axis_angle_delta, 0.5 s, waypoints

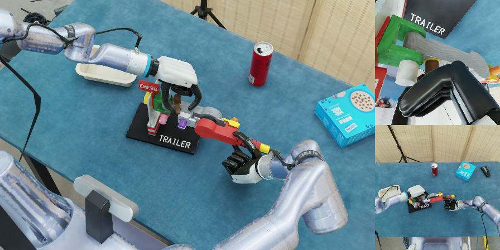R 469 -53 117, 72 69 6, -1 9 -100, 31, tips -24 93 114, -43 117 139, -31 76 72, -48 78 65, -63 79 55. L 446 93 156, -45 -45 -77, 71 -71 0, 34, tips 10 93 117, 31 119 140, 28 79 84, 44 75 72, 59 76 62. Camera -125 -304 1135, 46 31 -83, 55 -83 0

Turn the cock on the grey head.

right position: 0.0 -0.1 0.0; rotation: -0.15 0.25 0.96 0.4; gripper: 0.0; thumb: 0.0 0.0 0.0; index: 0.0 0.1 0.0
left position: 1.4 -1.0 0.0; rotation: -0.04 0.01 1.00 11.6; gripper: 3.0; thumb: 0.0 0.0 0.0; index: 0.0 0.1 0.0; little: 0.0 0.0 0.0
